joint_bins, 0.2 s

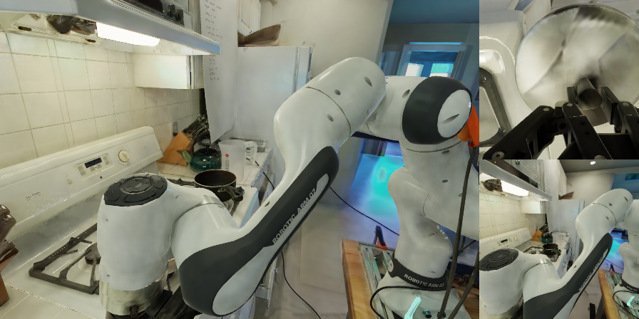R joints 35 33 3 -95 -13 135 51, 572 428 52, 17 -1 -98, 5 100 0, 26. Camera 322 636 520, 28 -90 -33, -95 -31 4

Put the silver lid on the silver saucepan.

124 116 128 131 132 114 121 0
